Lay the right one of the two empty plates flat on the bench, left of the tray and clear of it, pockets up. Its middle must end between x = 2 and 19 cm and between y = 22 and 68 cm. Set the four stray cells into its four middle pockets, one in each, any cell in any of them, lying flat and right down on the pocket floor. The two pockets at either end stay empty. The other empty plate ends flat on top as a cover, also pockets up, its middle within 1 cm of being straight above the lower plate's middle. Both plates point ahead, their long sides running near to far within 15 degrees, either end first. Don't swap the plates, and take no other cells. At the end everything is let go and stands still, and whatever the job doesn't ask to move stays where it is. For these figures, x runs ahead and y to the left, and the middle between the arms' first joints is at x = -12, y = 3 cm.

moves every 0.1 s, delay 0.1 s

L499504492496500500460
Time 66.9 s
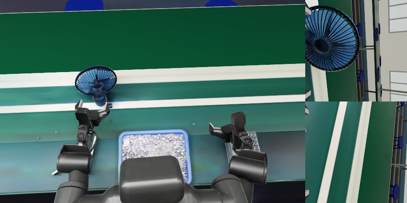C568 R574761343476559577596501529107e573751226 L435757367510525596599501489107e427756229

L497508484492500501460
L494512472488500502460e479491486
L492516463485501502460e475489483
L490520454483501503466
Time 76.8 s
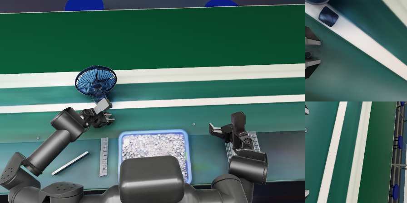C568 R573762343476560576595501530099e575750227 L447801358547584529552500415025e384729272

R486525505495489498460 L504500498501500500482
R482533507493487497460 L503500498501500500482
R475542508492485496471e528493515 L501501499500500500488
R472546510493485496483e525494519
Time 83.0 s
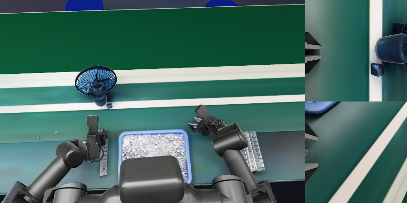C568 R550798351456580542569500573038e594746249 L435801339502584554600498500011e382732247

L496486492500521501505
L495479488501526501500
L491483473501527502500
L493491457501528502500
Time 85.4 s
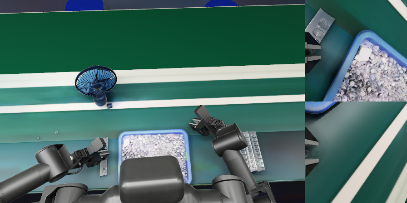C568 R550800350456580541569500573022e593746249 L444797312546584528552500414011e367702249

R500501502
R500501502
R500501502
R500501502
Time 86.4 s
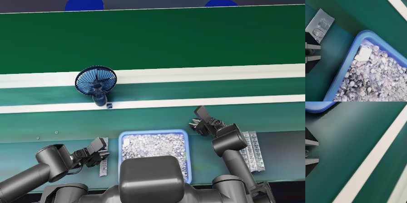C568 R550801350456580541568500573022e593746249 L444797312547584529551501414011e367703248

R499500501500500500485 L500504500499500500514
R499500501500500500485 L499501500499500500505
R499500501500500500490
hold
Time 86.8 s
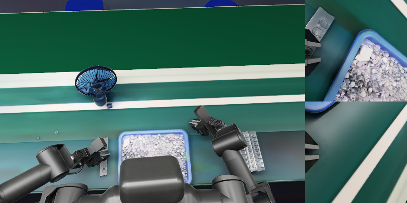C568 R550801350456580541568500573011e593746249 L444798312547584528551500414017e368704248

R498496500 L499500502
R497492500 L498500503
R487483501500497500505 L497500505
R477475502501493500500 L497500505
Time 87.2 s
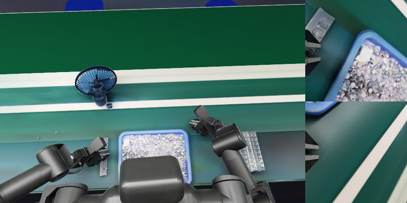C568 R548799349456581539568501573011e593746251 L444798313547584527551499414017e368704248

R459473504502489500500 L496495504501497500500
R445477503501487500500 L494490503501494500500
R434485503501486501500 L483484503500491501522
R431491504502485501500 L474480505499490501522
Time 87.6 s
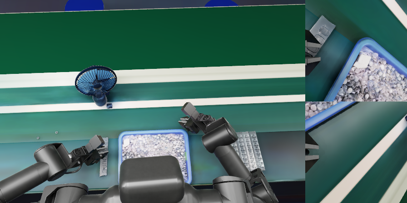C568 R528791350450580532555501583011e590747261 L441794315545583533559499419023e367695252

R431496502501485500500 L456483509500490502515
R432496502501486500500 L443488511500489502500
R432496502501486500500 L434497510498488503500
R432497502501486500500 L435499513499488502500
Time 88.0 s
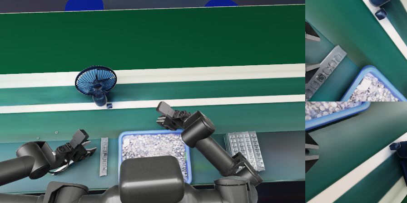C568 R500791350444580522538501593011e580748276 L421788320539583539571499430037e367673260

R433498503501486500500 L436501514500488501500
R432497502501486500500 L436501514500488501500
R433497502501486500500 L436501514500488502500
R432497501501486501500 L436500515500488502500
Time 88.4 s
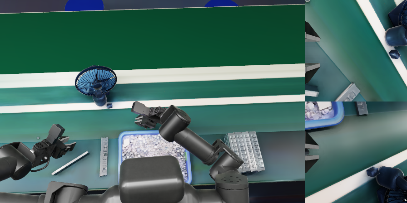C568 R473790350441580511519501598011e564747288 L397788326532584545582499443037e367669260

R436498493501489500500 L437501515500488501500
R437498485501491500500 L437502516500487501500
R448498467501495500500 L441509514500487501500
R461499453e479505490 L444514514500488501500
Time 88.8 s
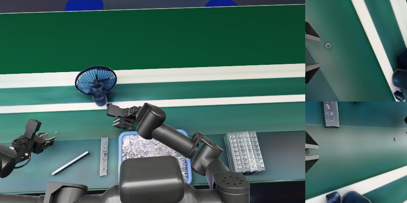C568 R449790344440580505507499600011e549746293 L371790332522584549591500458037e367673258

R474504441e491511482 L457520511500488500500
R482507440 L467522508500487500500
R489512450 L482519504500490500500
R491514461 L489513503501492500500
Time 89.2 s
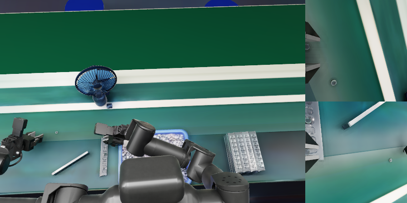C568 R440792322440580505506499600011e544749287 L358798335514584552596500474037e365683255

R495513477 L496507502500496500500
R497509486 L498503500
R498504495e502500501
R499502498e502499503
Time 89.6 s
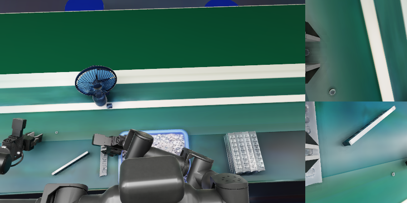C568 R439796315440580504506500600011e544751282 L357799335513584553597500477037e365686254

R501500502
R501499503
R501499502
R500499502
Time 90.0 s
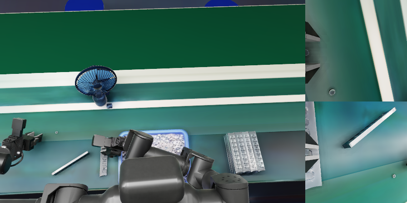C568 R439797315440580504506500600011e544751282 L357799335512584553597500477037e365686254

R500499502
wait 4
L501502499500500500485
L501505498500500500485
L501505498501500500489
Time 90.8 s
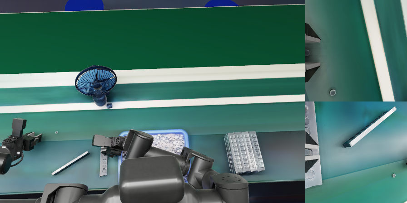C568 R439797316440580504506500600011e544751282 L357800335512584553597500477025e365686254

L501503499
L501502499
L501503499
L500503499
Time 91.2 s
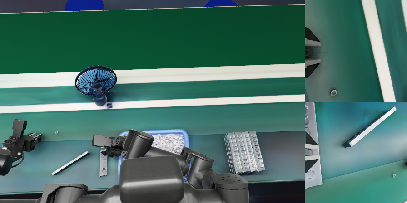C568 R439797316440580504506500600011e544751282 L357801335512584553597501477023e365688254

L500503500
L501502500
L500500500
hold
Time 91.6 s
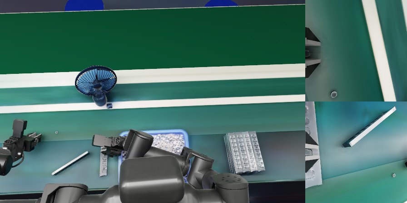C568 R439796316440580504506500600011e544751282 L356801335512584554597501477023e365688254

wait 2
R499502500 L501500500
R498504501 L502500500
R499504501499500500514 L502500500500500500485
R500502500499500500505 L502500499500500500485
L501500499500500501490
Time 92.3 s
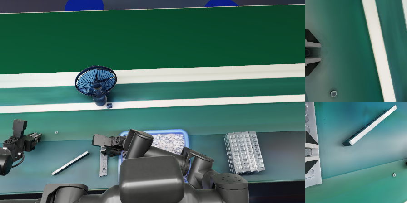C568 R439797317440580504506500600018e544751283 L357801335512584554597501477011e365688254

Re502497507
R499501500e502496509 L502497499500503500500
R501501505 L504493499500506500500
R500502503 L511482497500509500504
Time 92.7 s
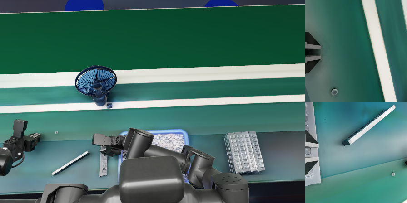C568 R439797317440580504506500600016e545750284 L357800335514584553596501474011e365684255

R501502503 L519475494500511500500
R503497500 L536475487499512500500
R506493499 L551478481499512500500
R515486499500500500522e516496510 L561486479500513500500
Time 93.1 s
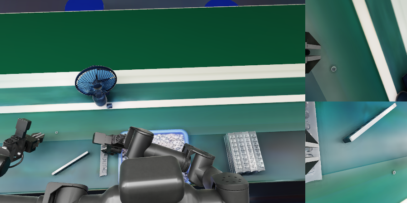C568 R440796318440580504506500600016e547750286 L371790331522584550591501458011e366673258

R524482499500500500522e524495511 L564493479500513500500
R539480502501500500515 L567498478499512499500
R548480499 L566498479499512499500
R555485499 L567499479500512499500
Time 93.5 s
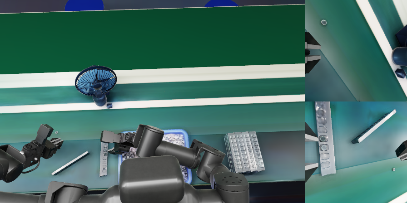C568 R455788319440580505506499600037e559748288 L397789322530584545582501443011e368667261

R555488497 L567499479500512499500
R556493496 L567500479500512499500
R556493496 L568500480500512498500
R550497495 L565505481500512498500e493535490
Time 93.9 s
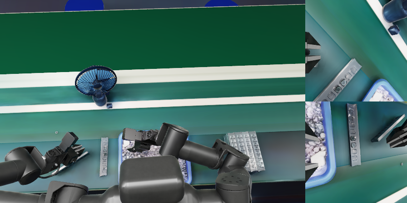C568 R477783319440580505506499600037e579745284 L422789314537584539571501430011e367672260

R544500496 L561509482500512499500e492550482
R532504495 L548513488500512498500
R524507496 L536514493501512498500
R511505494 L520512497501508499500
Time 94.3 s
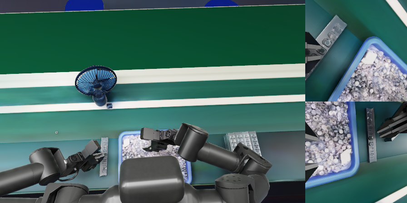C568 R491784320440580505506498600037e593740279 L441795307544585530556501417011e365689254

R503503495 L512507499500506498500
R498501495 L505503501501503499500
R499502495 L501500503
R499502495 L501499502
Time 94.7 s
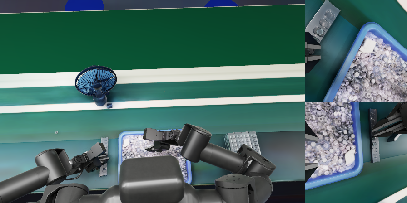C568 R492784319440580505506498600037e595739278 L444797307547584529552500415011e366698249

R499502495
R499501498
hold
hold
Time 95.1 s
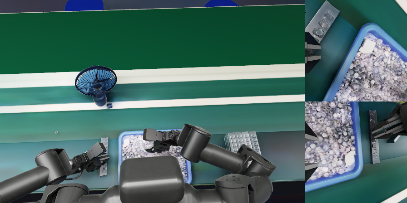C568 R492784319440580504506499600037e595739278 L444797307547584529552500415011e366698249

hold
L500502501
L501504501
L500503500499500500514
L500501501499500500505
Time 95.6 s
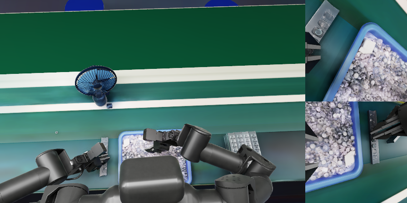C568 R492784318440580504506500600037e595739278 L445798307547584529552500415014e366700248

hold
hold
L498500502
L497500503
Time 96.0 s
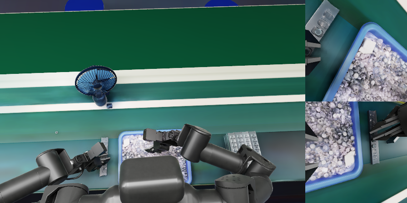C568 R492784318440580504506500600037e595739278 L444798307547584528552499415017e367700248

L497500505
L497499505
L496495505
L495490504501498500500
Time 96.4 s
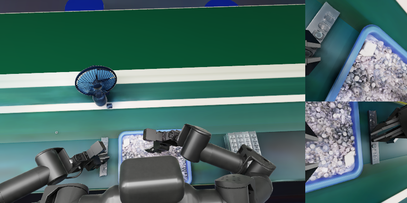C568 R492784318440580504506500600037e595739278 L443798309547584528552499415017e366697250

L486484508501496501522
L479481509499496501522
L463482518500497501515
L451487523500496501500
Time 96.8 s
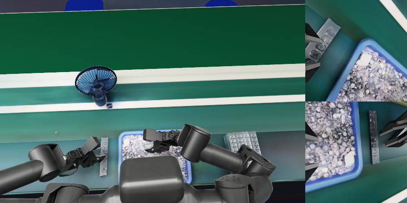C568 R492784318440580504506500600037e595739278 L436790314546583532557499418037e366683257

L443494526500495502500
L444497526500495502500
L444499527500495502500
L445500528500495501500
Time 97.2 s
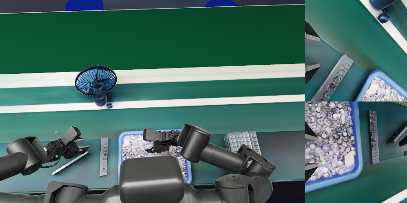C568 R492784318440580504506500600037e595739278 L414788324543584534563499422037e367673261

L445502528500495501500
L447503529501495501500
L450508529501495500500
L452514526500495500500
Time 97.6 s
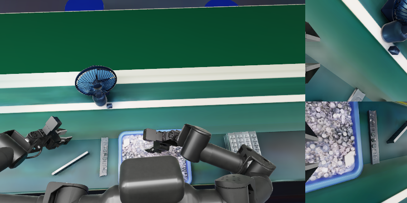C568 R492784318440580504506500600037e595739278 L393790335541584536567500426037e366681258

L462519520500494500500
L472520517501493500500
L485516512502494499500
L493508512503495499500e505523496
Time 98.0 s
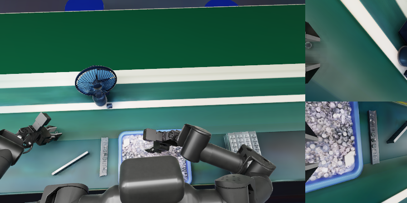C568 R492784318440580504506500600037e595739278 L381799340537584538572500431037e366699250

L496502506e501506502
L499501501
hold
hold
